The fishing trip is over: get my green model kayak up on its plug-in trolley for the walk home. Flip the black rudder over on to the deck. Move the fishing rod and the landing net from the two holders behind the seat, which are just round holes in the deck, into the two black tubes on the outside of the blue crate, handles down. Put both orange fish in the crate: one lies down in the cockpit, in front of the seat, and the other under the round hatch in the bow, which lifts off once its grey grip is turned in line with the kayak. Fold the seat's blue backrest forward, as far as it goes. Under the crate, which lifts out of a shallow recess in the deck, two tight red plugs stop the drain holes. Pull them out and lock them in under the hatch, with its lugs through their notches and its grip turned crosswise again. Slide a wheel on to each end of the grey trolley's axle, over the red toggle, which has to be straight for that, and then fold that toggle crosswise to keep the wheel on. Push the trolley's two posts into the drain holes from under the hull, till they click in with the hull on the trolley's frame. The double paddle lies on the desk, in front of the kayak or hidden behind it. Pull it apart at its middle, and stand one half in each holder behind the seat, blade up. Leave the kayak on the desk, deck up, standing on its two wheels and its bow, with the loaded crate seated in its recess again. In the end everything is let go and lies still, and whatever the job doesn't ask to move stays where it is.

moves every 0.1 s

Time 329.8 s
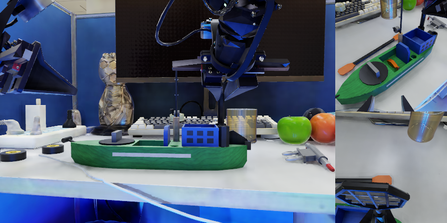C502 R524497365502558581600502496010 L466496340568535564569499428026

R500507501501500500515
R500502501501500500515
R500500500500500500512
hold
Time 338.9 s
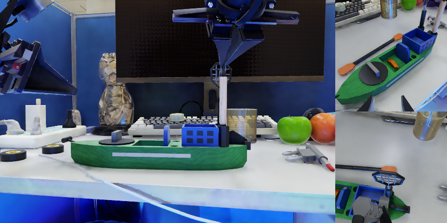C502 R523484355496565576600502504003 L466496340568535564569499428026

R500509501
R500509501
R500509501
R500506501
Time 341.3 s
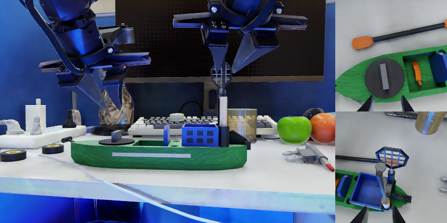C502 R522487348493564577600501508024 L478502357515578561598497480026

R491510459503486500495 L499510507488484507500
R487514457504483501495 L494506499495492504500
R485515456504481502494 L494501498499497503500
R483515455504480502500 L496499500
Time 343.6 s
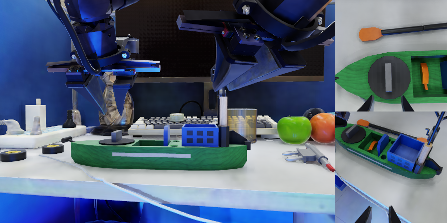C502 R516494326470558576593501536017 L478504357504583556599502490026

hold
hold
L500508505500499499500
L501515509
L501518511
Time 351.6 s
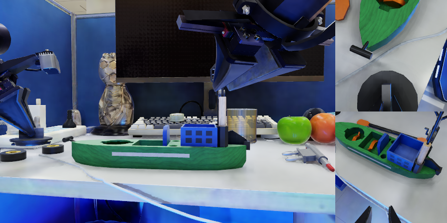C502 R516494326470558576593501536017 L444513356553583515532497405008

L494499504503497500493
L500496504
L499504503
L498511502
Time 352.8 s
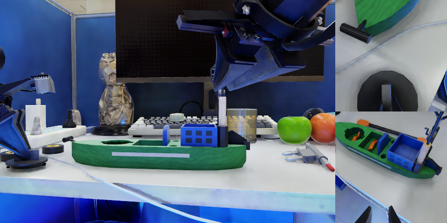C502 R516494326470558576593501536017 L443522356552583517534498406008

L500503503
L500501503
L500500502
L500500502
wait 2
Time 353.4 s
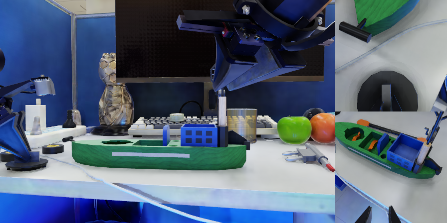C502 R516494326470558576593501536017 L443522356553583518534499406008

hold
hold
hold
hold
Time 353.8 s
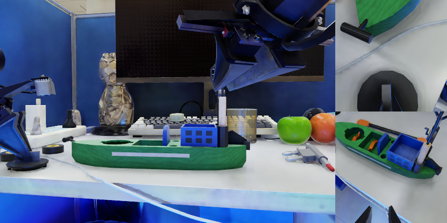C502 R516494326470558576593501536017 L443522356553583518534500406008

hold
L501500500500500499514
L501500500500500499513
L500500500500500500511
hold
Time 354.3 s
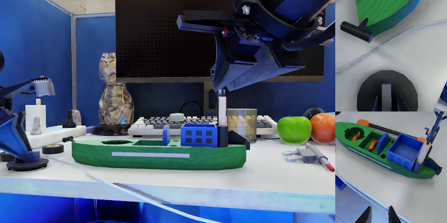C502 R516494326470558576593501536017 L443523356553583519534499406020

hold
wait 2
L498486499
L495473499
L500468500500502502500
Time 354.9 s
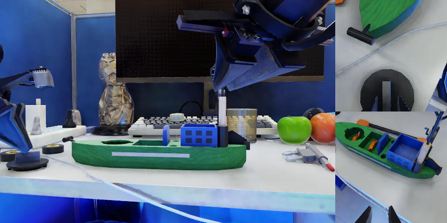C502 R516494326470558576593501536017 L442519356553583518534499406020

L506472501500504503500
L521485501499508508500
L531493504500511512500
L527499503500510510500
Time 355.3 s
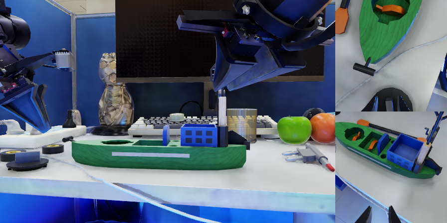C502 R516494326470558576593501536017 L449511358548586514524502403020

L525501504499509511500
L527500506500510513500
L525500505500509511500
L524500503500509510500
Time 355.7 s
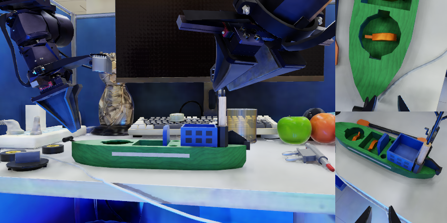C502 R516494326470558576593501536017 L461511360538592508509504401020

L521500505500509511500
L524500505501509511500
L514500501500506507500
L508500502500504506500
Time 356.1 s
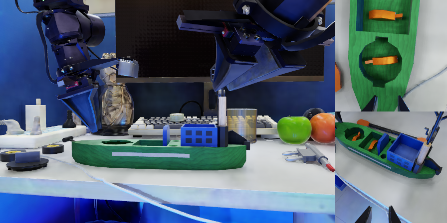C502 R516494326470558576593501536017 L469511362530595504498505400020

L508499503500504506500
L511499503500504506500
L511499500500504506500
L506500501500503505500
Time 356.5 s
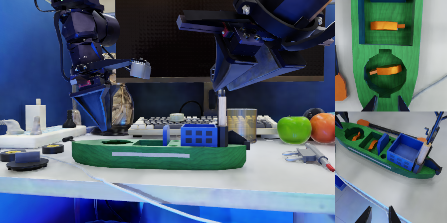C502 R516494326470558576593501536017 L473511363525597503493505400020

L505500501500503505500
L505500502501502504500
L505499501501503504500
L505498501501502504500
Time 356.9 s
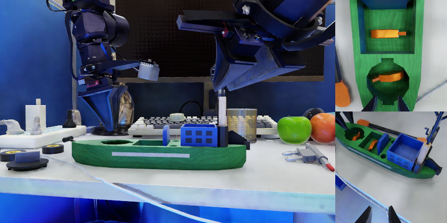C502 R516494326470558576593501536017 L476511364522598503490505401020

L502499501500501503500
hold
L498500500
L498499500
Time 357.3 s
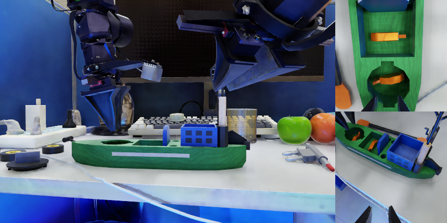C502 R516494326470558576593501536017 L477511364521598502488504401020

L498499501
L498499501
L498499500
L498499500
L498499500
L498499501
L498499500
L498499500
L498499501
L498499500500489500500
L498499500500477499500
L499497500500470498500
L501494503501468497500
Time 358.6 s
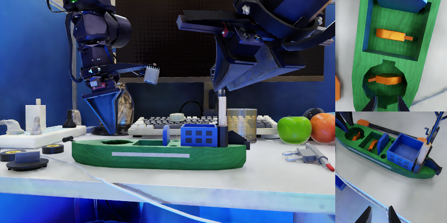C502 R516494326470558576593501536017 L476512363521598504509503400020

L501494502500467497500
L500495502500467497500
L500495502500467497500
L500495502501467497500
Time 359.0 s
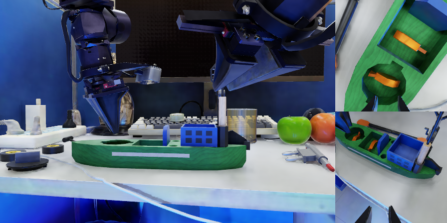C502 R516494326470558576593501536017 L477512362521597512550500413020

L500495502501467497500
L500495503501467497500
L500495503500466497500
L499495502500466497500
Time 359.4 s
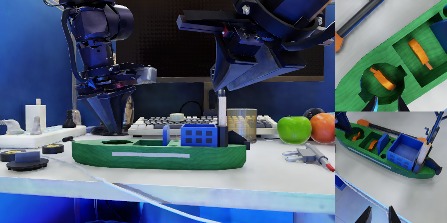C502 R516494326470558576593501536017 L478512361518597518579496439020

L499495502500466497500
L498495502501467497500
L498495502501467498500
L498495502501466498500
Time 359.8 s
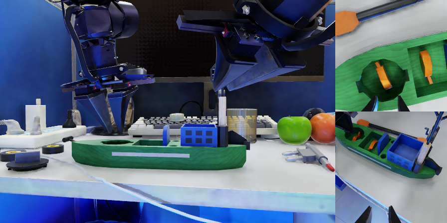C502 R516494326470558576593501536017 L478512361514597522595493469020

L498495502501466497500
L497495502501466497500
L497495503501478499500
L497495503502489501500
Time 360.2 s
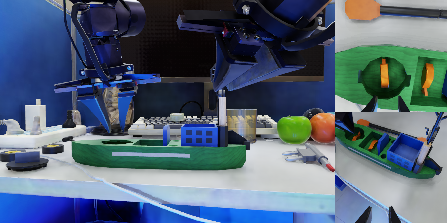C502 R516494326470558576593501536017 L479512360509597524599490505020

L497496503502496501500
L497497503502498502500
L497497503502498502500
L497497503502498502500
L497497502502498502500
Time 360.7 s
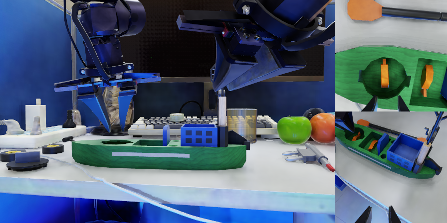C502 R516494326470558576593501536017 L478511361508597525599490507020

L497497502502498502500
L497497503
L497497503
L497497503
L497497503
L497497503
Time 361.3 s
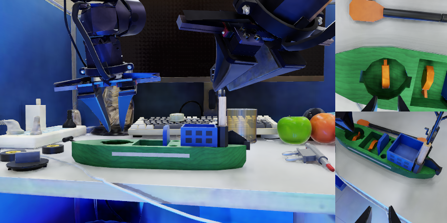C502 R516494326470558576593501536017 L478511361507596525599491507020

L498498502
hold
hold
hold
L500507503501501500500
